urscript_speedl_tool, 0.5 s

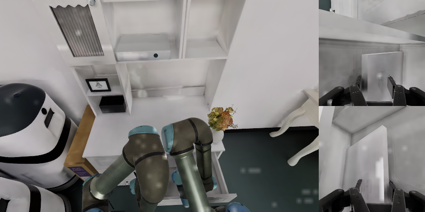R 181 1089 456, 32 75 58, 3 60 -80, 53. L -37 1086 446, -2 80 61, -3 -61 79, 52. Camera 988, -2 72 69, 100 2 0

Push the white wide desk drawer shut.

speedl(in_tool([0.006, 0.055, -0.017, -0.18, 0.00, -0.07]), a=5) # right
rq_move(101) # right
speedl(in_tool([-0.001, -0.056, -0.019, 0.19, -0.01, 0.00]), a=5) # left
rq_move(102) # left
